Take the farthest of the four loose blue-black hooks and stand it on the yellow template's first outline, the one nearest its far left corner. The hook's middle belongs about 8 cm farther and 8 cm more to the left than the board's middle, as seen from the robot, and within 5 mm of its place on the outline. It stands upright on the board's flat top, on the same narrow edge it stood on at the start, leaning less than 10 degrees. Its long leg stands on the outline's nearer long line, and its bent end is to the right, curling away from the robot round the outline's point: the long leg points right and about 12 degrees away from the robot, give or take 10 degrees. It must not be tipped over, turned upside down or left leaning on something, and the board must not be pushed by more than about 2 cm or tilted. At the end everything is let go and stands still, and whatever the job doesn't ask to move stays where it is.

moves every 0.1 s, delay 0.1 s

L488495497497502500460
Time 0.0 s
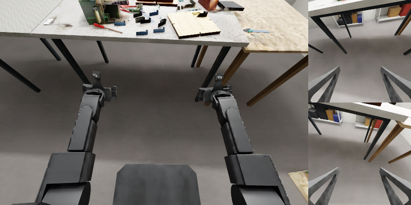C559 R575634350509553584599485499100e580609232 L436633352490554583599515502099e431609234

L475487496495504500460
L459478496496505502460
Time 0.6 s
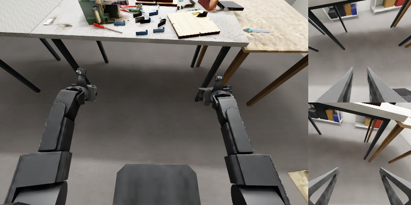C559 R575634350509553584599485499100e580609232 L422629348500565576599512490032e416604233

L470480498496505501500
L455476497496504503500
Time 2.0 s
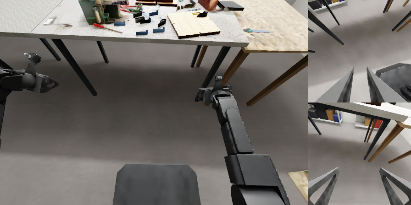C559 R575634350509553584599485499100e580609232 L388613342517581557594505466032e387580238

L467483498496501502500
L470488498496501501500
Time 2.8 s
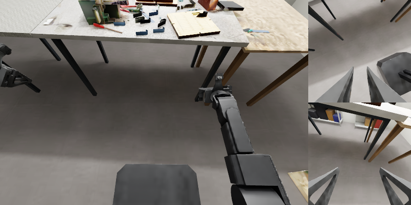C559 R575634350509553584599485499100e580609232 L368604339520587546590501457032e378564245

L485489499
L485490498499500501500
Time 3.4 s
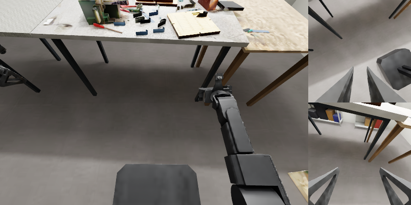C559 R575634350509553584599485499100e580609232 L364603338522588541589499454032e376560248

L491493498
L494495500
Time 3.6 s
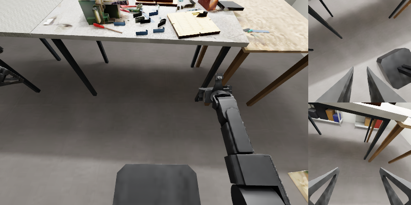C559 R575634350509553584599485499100e580609232 L363602338522589541588499453032e376559248

L496495500
L496495500
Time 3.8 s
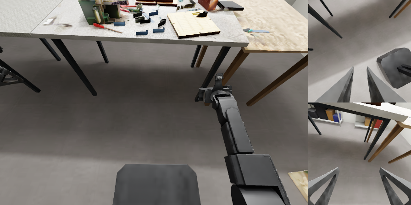C559 R575634350509553584599485499100e580609232 L362602338522589540589499453032e376558249

L496495500
L496495500
L496495500
L496495500
L496495500
L497496499
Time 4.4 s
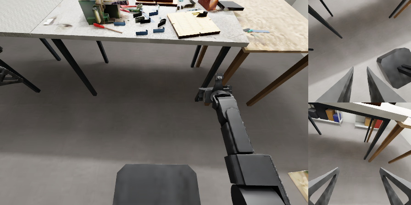C559 R575634350509553584599485499100e580609232 L362602338522589540588499453032e376558249

L498498499
hold
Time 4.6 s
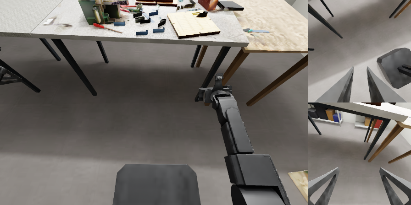C559 R575634350509553584599485499100e580609232 L361601338522589541589500454032e376558249

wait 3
B504501494
B508502488
B513502483
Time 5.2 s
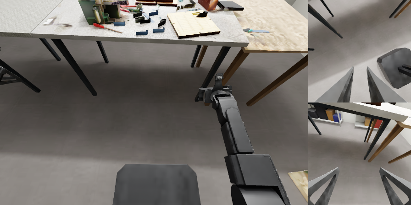C559 R575634350509553584599485499100e580609232 L361601338522589540589500454032e376558249

B516503481
B518503479
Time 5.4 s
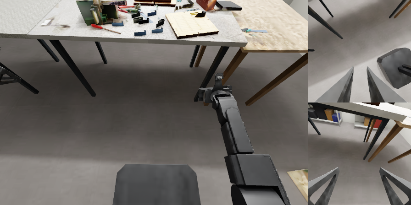C559 R575634350509553584599485499100e580609232 L361601338521589540589500454032e375557249

B518504479
B518504480
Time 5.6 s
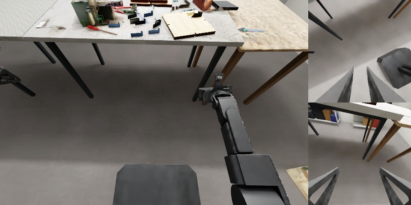C559 R575634350509553584599485499100e580609232 L361601338521589540589500454032e375557249

B518504480
B518504480
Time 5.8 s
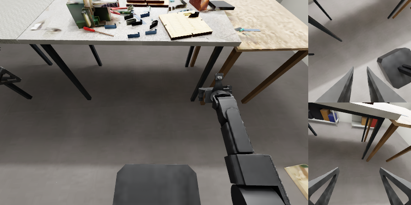C559 R575634350509553584599485499100e580609232 L361601338521589540589500454032e375557249

B518504480
B517504479
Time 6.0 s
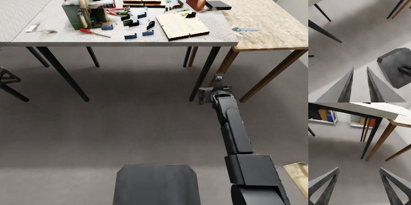C559 R575634350509553584599485499100e580609232 L361601338521589540589500454032e375557249

B517504480
B517504480
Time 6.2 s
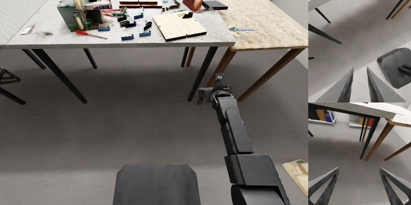C559 R575634350509553584599485499100e580609232 L361601338521589540589500454032e375557249

B517504480
B518504480
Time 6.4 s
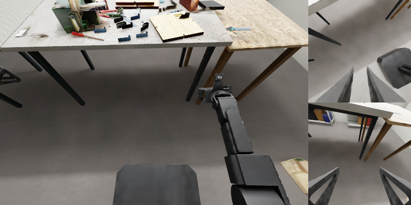C559 R575634350509553584599485499100e580609232 L361601338521589540589500454032e375557249

B518504480
B518504479
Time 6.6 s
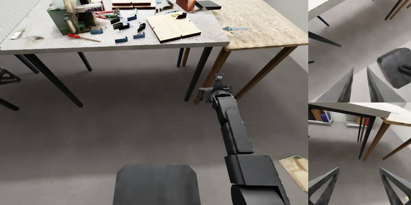C559 R575634350509553584599485499100e580609232 L361601338521589540589500454032e375557249

B518504479
B518504479
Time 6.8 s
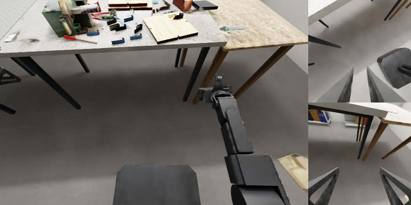C559 R575634350509553584599485499100e580609232 L361601338521589540589500454032e375557249

B517504480
B517504480
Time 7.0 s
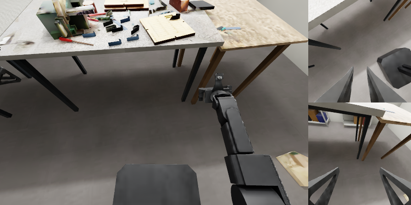C559 R575634350509553584599485499100e580609232 L361601338521589540589500454032e375557249

B517504480
B517504480
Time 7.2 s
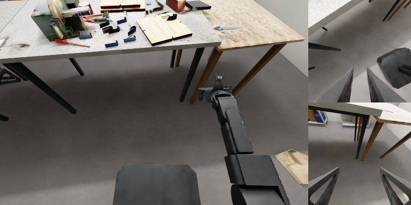C559 R575634350509553584599485499100e580609232 L361601338521589540589500454032e375557249

B518504480
B518504479
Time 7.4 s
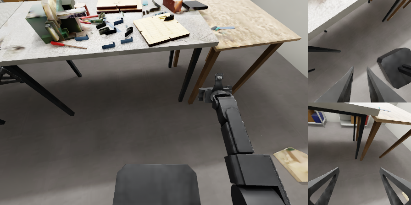C559 R575634350509553584599485499100e580609232 L361601338521589540589500454032e375557249

B518504479
B518504480
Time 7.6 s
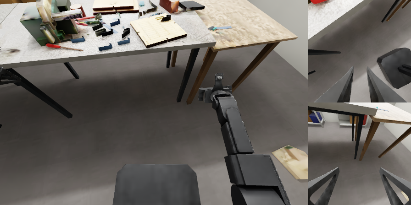C559 R575634350509553584599485499100e580609232 L361601338521589540589500454032e375557249

B518503480
B518503480
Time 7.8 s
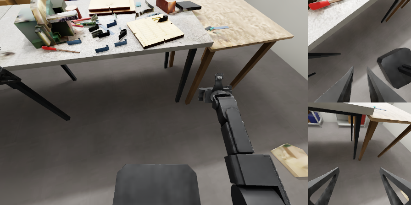C559 R575634350509553584599485499100e580609232 L361601338521589540589500454032e375557249

B518503480
B518502480
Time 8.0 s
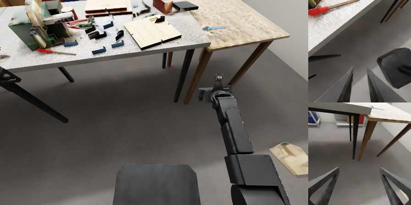C559 R575634350509553584599485499100e580609232 L361601338521589540589500454032e375557249

B518502480
B518502479
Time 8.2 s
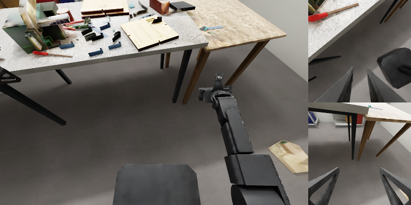C559 R575634350509553584599485499100e580609232 L361601338521589540589500454032e375557249

B518502479
B518502479
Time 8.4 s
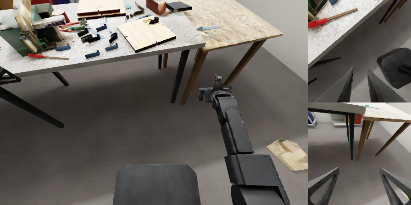C559 R575634350509553584599485499100e580609232 L361601338521589540589500454032e375557249

B518502480
B518502480
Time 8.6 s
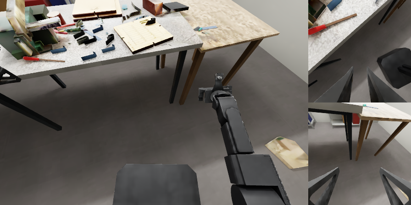C559 R575634350509553584599485499100e580609232 L361601338521589540589500454032e375557249

B518502480
B518502480
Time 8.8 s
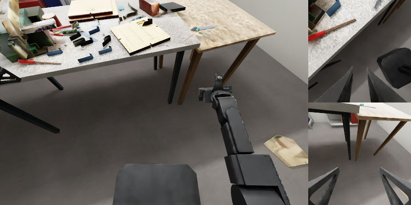C559 R575634350509553584599485499100e580609232 L361601338521589540589500454032e375557249

B518501480
B518501480
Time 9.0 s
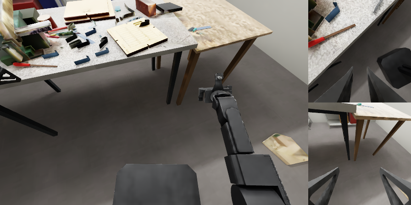C559 R575634350509553584599485499100e580609232 L361601338521589540589500454032e376557249

B518501480
B518502480
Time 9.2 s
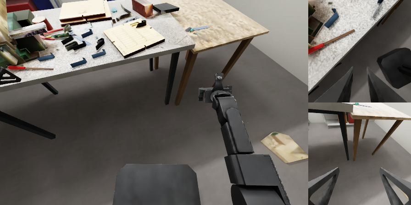C559 R575634350509553584599485499100e580609232 L361601338521589540589500454032e375557249

B518502479
B518502480
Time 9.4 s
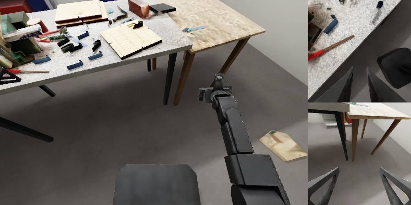C559 R575634350509553584599485499100e580609232 L361601338521589540589500454032e375557249

B518502479
B518502480
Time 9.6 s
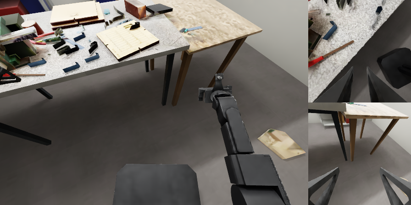C559 R575634350509553584599485499100e580609232 L361601338521589540589500454032e375557249

B518502480
B518502480
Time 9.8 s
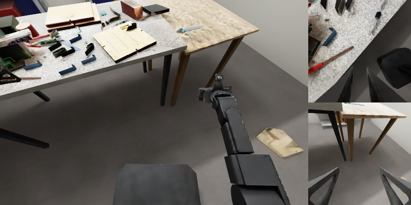C559 R575634350509553584599485499100e580609232 L361601338521589540589500454032e375557249

B518502480
B518502480
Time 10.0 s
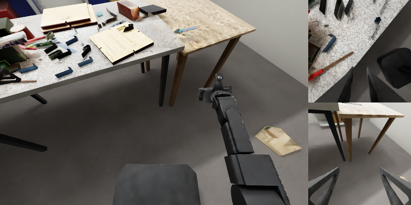C559 R575634350509553584599485499100e580609232 L361601338521589540589500454032e375557249

B518502479
B519502479
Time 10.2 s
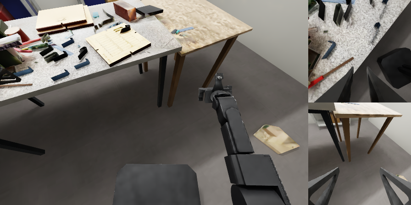C559 R575634350509553584599485499100e580609232 L361601338521589540589500454032e375557249

B519502479
B519502480
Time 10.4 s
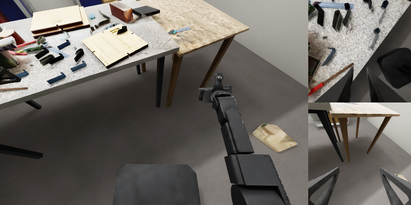C559 R575634350509553584599485499100e580609232 L361601338521589540589500454032e375557249

B518502480
B518502480
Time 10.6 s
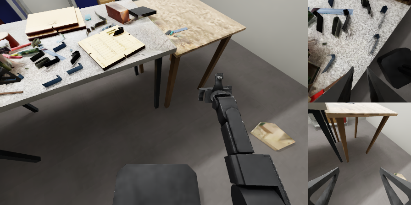C559 R575634350509553584599485499100e580609232 L361601338521589540589500454032e375557249

B518502480
B518502480
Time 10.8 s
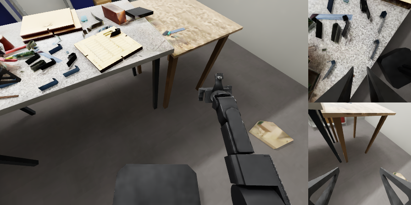C559 R575634350509553584599485499100e580609232 L361601338521589540589500454032e375557249

B518502480
B518502480
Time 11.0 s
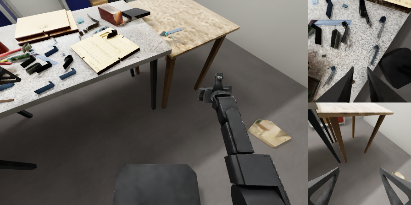C559 R575634350509553584599485499100e580609232 L361601338521589540589500454032e375557249

B518502480
B518502479
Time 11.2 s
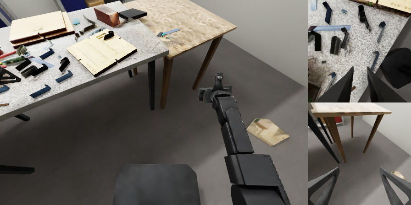C559 R575634350509553584599485499100e580609232 L361601338521589540589500454032e375557249

B518502479
B519502479
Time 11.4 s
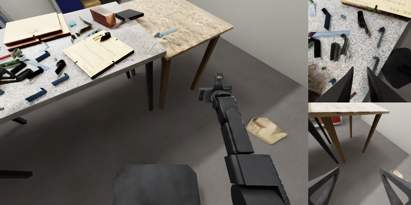C559 R575634350509553584599485499100e580609232 L361601338521589540589500454032e375557249

B519502480
B519503480
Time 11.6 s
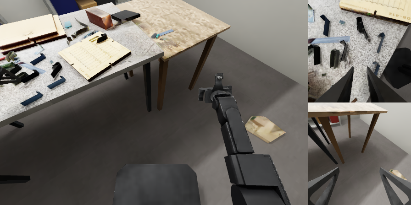C559 R575634350509553584599485499100e580609232 L361601338521589540589500454032e375557249

B518503480
B518503480
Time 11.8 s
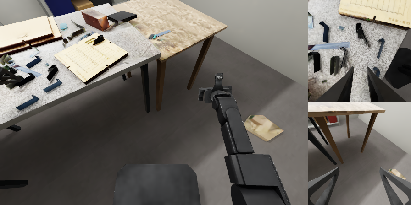C559 R575634350509553584599485499100e580609232 L361601338521589540589500454032e375557249

B518502480
B518504485
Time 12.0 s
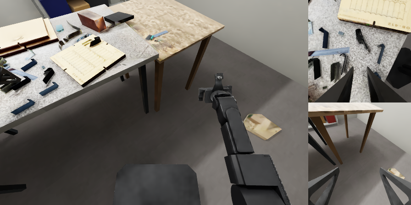C559 R575634350509553584599485499100e580609232 L361601338521589540589500454032e375557249

B518506491
B518508495
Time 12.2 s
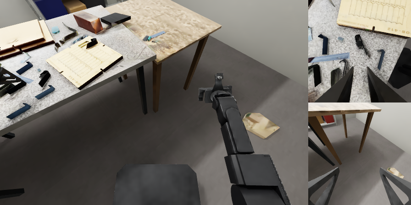C559 R575634350509553584599485499100e580609232 L361601338521589540589500454032e375557249

B517510498
B517511500
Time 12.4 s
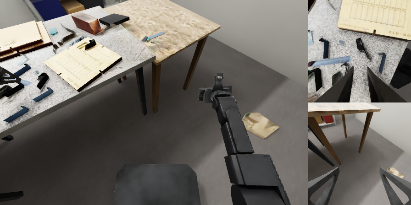C559 R575634350509553584599485499100e580609232 L361601338521589540589500454032e375557249

B517511500
B517511500
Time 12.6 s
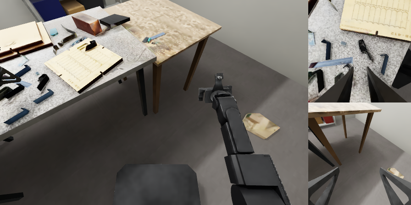C559 R575634350509553584599485499100e580609232 L361601338521589540589500454032e375557249

B517511500
B517510500
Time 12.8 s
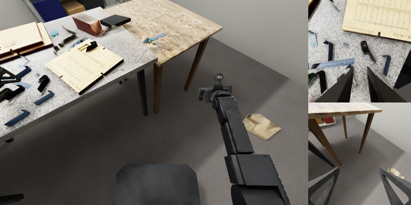C559 R575634350509553584599485499100e580609232 L361601338521589540589500454032e375557249

B517510500
B517510500
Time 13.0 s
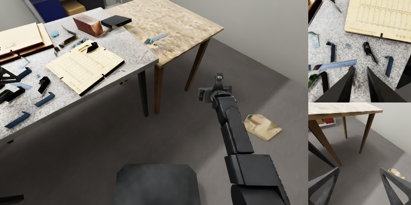C559 R575634350509553584599485499100e580609232 L361601338521589540589500454032e375557249

B517510500
B517511500
